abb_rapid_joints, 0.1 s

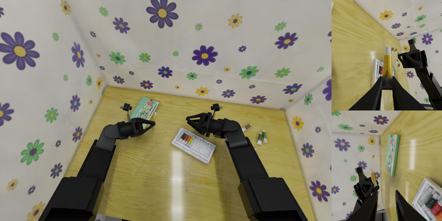R joints -2 5 3 -71 -77 11 60, 503 -79 110, 41 86 -31, -7 -31 -95, 27. L joints 3 -8 -4 65 72 -34 -58, 487 82 108, 36 -89 -28, -24 -38 90, 15. Torso joints 0. Base. Camera 214 28 678, 51 -1 -86, 0 -100 1
T_ROB_R: MoveAbsJ [-2.4,5.2,2.5,-71.3,-77.4,11.4,60.1], vmax, fine, tool0;
T_ROB_R: g_MoveTo 26.8;
T_ROB_L: MoveAbsJ [3.0,-7.8,-3.8,65.3,71.7,-33.8,-58.2], vmax, fine, tool0;
T_ROB_L: g_MoveTo 15.1;
Set_torso [0.0];
Set_base [0.0,0.0,0.0];

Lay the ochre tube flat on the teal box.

T_ROB_R: MoveAbsJ [-0.9,6.3,1.7,-78.3,-72.2,-0.3,58.3], vmax, fine, tool0;
T_ROB_R: g_MoveTo 27.6;
T_ROB_L: MoveAbsJ [3.6,-9.7,-4.4,69.0,63.1,-29.3,-56.9], vmax, fine, tool0;
T_ROB_L: g_MoveTo 0.0;
